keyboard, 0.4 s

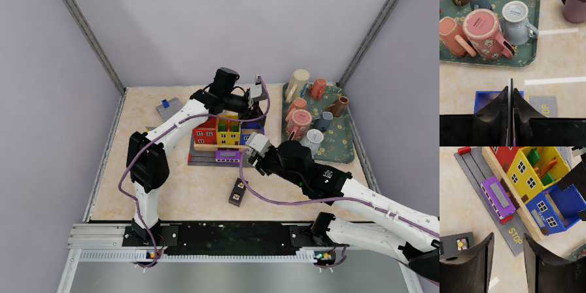R 90 644 331, -64 44 64, 57 -29 77, 32. L 129 629 482, 93 36 -1, -4 7 -100, 5. Camera 863, -3 87 50, 100 3 0

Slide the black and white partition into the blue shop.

L> x5
